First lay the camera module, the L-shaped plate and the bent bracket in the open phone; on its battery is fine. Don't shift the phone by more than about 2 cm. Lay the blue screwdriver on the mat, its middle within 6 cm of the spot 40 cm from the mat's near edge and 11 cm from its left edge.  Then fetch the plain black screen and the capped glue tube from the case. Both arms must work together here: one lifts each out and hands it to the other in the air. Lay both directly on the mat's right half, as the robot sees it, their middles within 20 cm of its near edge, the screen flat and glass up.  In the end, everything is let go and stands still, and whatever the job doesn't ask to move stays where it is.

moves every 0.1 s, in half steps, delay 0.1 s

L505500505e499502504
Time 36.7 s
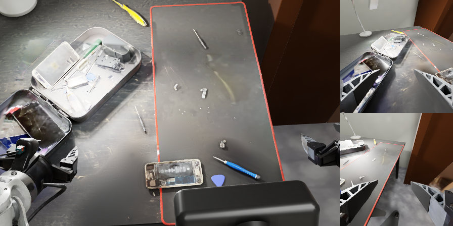C558 R584692359470558576593501536080e588679238 L440690348518558579598499479080e460680231

L517498521504502495500e501506513
L535496543508504488500e499510527
L552496565510506480500e499516541
L572492581511508476500e497518553
L592488593512508474500e498518564
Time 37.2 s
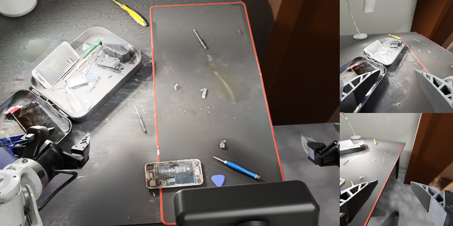C558 R584692359470558576593501536080e588679238 L450689361527550582596488476080e460682240

L611486600510512472500e497518574
L628484603508516471500e496514586
L644482602503518474500e496510594
L658482595500520479500e496504601
L666488583494522484500e496496603
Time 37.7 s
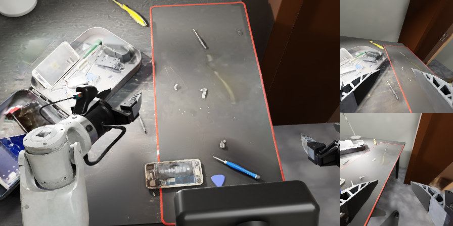C558 R584692359470558576593501536080e588679238 L483686386548536580587466463080e459685261

L669496569490522491500e495488605
L663508555487522501500e495480605
L651520539485520508500e496472603
L629536529483518516500e495464598
L603548519483516524500e496458594
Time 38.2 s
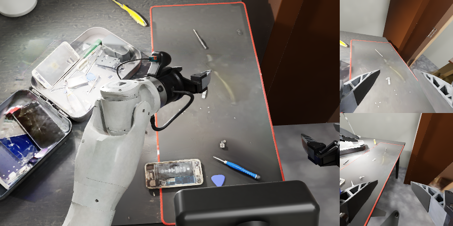C558 R584692359470558576593501536080e588679238 L523690399560546565580461454080e458680286

L571558514482510532500e496454588
L542562514485506537500e496450580
L513562514488504540500e496450572
L485556516490500541500e495450561
L467548520493496538500e495454553
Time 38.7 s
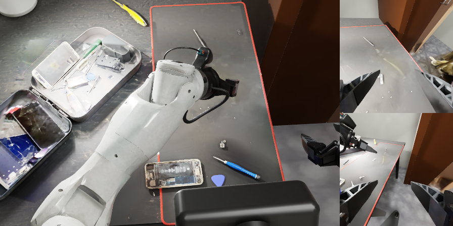C558 R584692359470558576593501536080e588679238 L532706402544572555587481455080e458669305

L458538521494494534500e496458543
L457528521496494528500e499466533
L464516517498496522500e500474523
L476510510501498513500e498484514
L493504504e498494506
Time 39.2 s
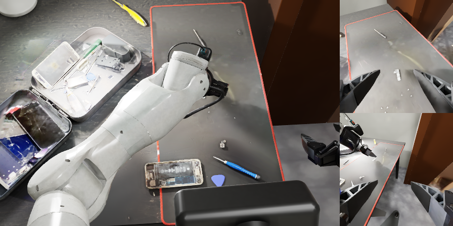C558 R584692359470558576593501536080e588679238 L523712407525581554591499459080e457661313

L496502501
hold
hold
hold
L498508499498496501460
L501516498495492503460
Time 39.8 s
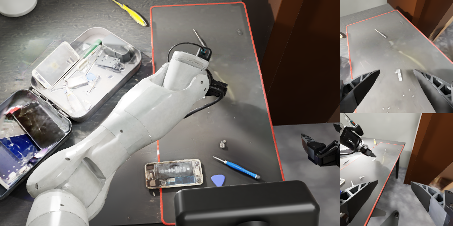C558 R584692359470558576593501536080e588679238 L522713407523581554592500461066e457660313

L507518498494490500466
L505512497496494501484e502486513
L503510497496492501494e501480517
L495508503495490505500
L502512501493490502500
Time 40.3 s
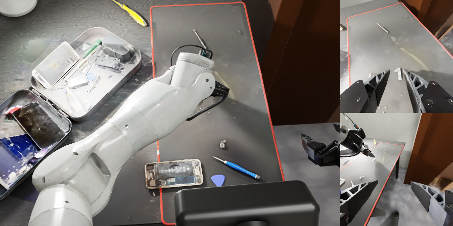C558 R584692359470558576593501536080e588679238 L522716406518584552595500468032e459659315

L506510500496490501500
L504508499496490501500
L505510497496494501500e505486512
L502510499496496499500e498482514
L495508503499496504500
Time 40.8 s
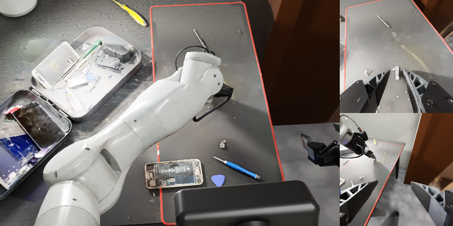C558 R584692359470558576593501536080e588679238 L524719406514586549597499475032e464658316

L496510501
L505510497498498499500
L502508499
L504508499e497488510
L504510499e497486510
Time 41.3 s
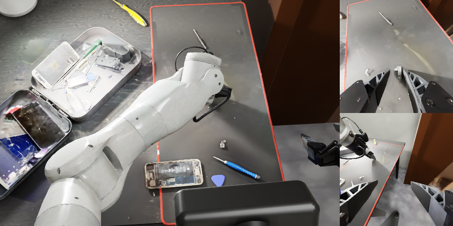C558 R584692359470558576593501536080e588679238 L524721406513587548597498477032e464657317

L495508503
L496508501
L498506499
L498504499
L498504499
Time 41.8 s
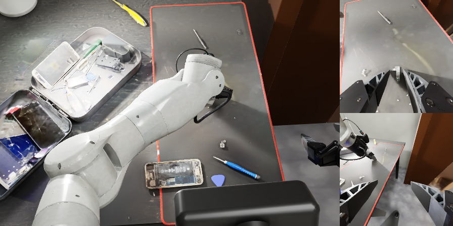C558 R584692359470558576593501536080e588679238 L523722406512586549597499477032e464655318

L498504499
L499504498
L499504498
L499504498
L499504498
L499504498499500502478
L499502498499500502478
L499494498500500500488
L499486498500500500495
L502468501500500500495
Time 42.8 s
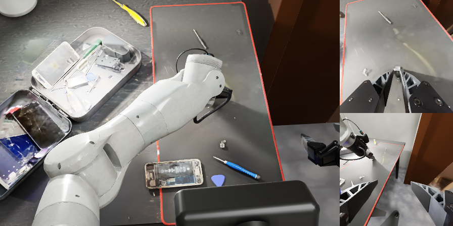C558 R584692359470558576593501536080e588679238 L523721406511587549597500477014e464655318

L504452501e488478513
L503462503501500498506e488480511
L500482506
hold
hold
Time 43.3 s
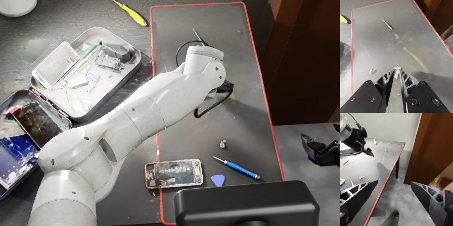C558 R584692359470558576593501536080e588679238 L523715406511587549597500478011e462653320

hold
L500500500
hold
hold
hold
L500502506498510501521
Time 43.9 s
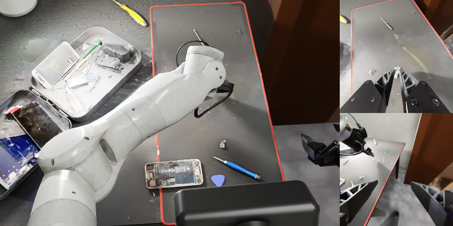C558 R584692359470558576593501536080e588679238 L523715406511587548597500478011e462652320

L501504511495518503521
L494502513497510503512
L500502508495516503500
L505506505493526504500e504454524
L497504512494522507500e505450524
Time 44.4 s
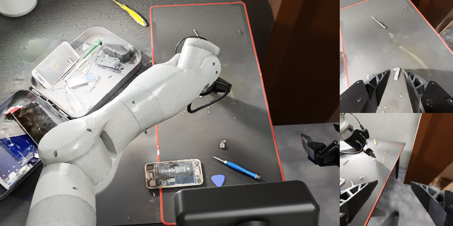C558 R584692359470558576593501536080e588679238 L524717407517589541593499463031e462648322

L492502512496518507500
L498504506495520505500
L499506504495522505500
L496504505497514503500
L497504503499508504500e509472511
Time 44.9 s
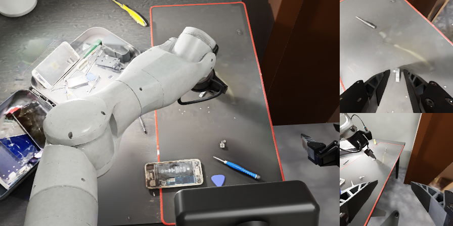C558 R584692359470558576593501536080e588679238 L523719408521592532584500445031e465639327

L500508500499506502500e512474510
L496506505501506504500
L499504504
L503504503
L502508501
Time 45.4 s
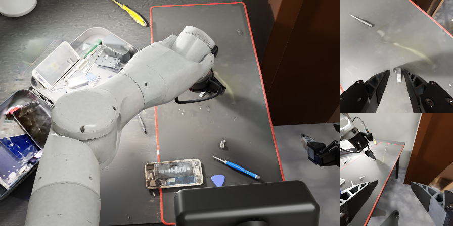C558 R584692359470558576593501536080e588679238 L523721408521593531582500443031e467636328

L502510501
L502508499e507488504
L502504499e505488504
L498504499
L499504498
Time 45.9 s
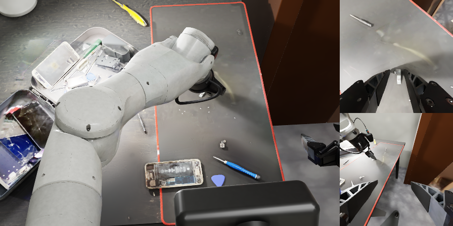C558 R584692359470558576593501536080e588679238 L524722409522593531582500443031e468635328

L499504498
L499504498
L499504498
L499504498
L499504498
L499502496498502499481
L499502496498502499481
L494502498499500502490
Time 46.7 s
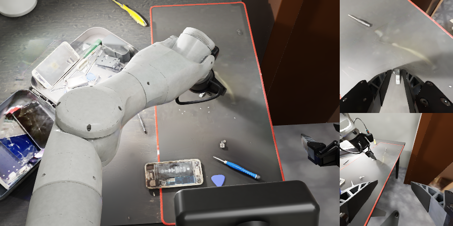C558 R584692359470558576593501536080e588679238 L524722408522593530581499442016e468634328

L496500499
hold
hold
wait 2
L500496500
L500492500
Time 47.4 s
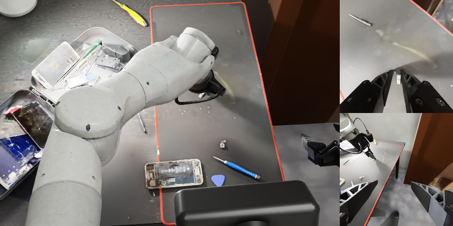C558 R584692359470558576593501536080e588679238 L523722408521593530581500442016e468634328

L502484501
L506474502
L507464504
L507458504e490466507
L505472504e494470507
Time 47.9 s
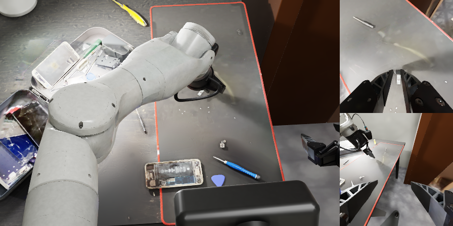C558 R584692359470558576593501536080e588679238 L524716407522593529582499443016e466632329

L500486506
L501496502
L503496503
L503496503
L505496504
L503496503
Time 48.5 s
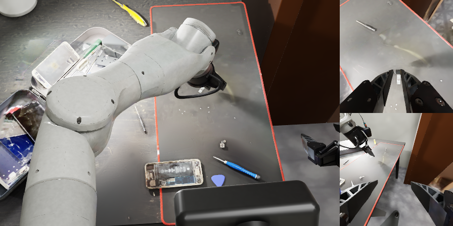C558 R584692359470558576593501536080e588679238 L523715408521593530582500442016e465629329

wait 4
L499500487
L496500476
L494500469
L496500470
L499500481e485482502
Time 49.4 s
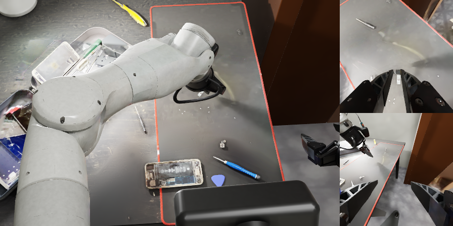C558 R584692359470558576593501536080e588679238 L522714403521593531582500442016e460628329

L497500480e487478502
L490498478
L492502471
L492502469
L494500469
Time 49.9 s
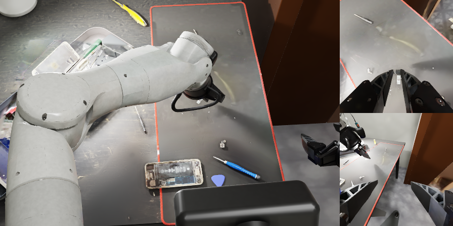C558 R584692359470558576593501536080e588679238 L521715397521593530582500442016e455625329

L494498469e478482498
L496498470e480480498
L490500476
L491502474
L492502471
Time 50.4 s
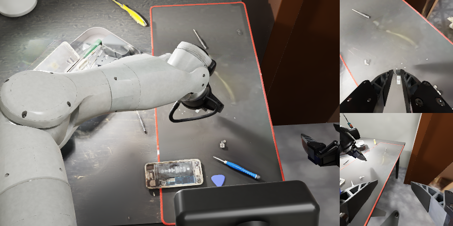C558 R584692359470558576593501536080e588679238 L520714390522593530582500442016e449623328

L492502469
L492502469
L492502469
L492500469
L492500469
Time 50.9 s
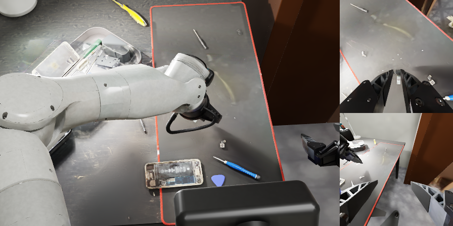C558 R584692359470558576593501536080e588679238 L519714384522593530582500442016e445623326

L493502473
L493502473
L492502471
L490502468
L492502469
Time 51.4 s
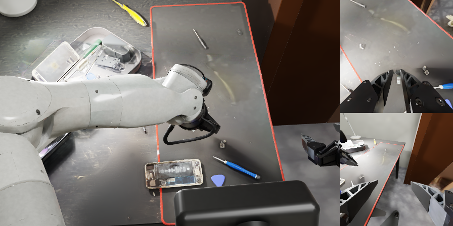C558 R584692359470558576593501536080e588679238 L517714377522593530582500442016e441623324

L492500469
L492500469
L492502469
L494502471
L492502471
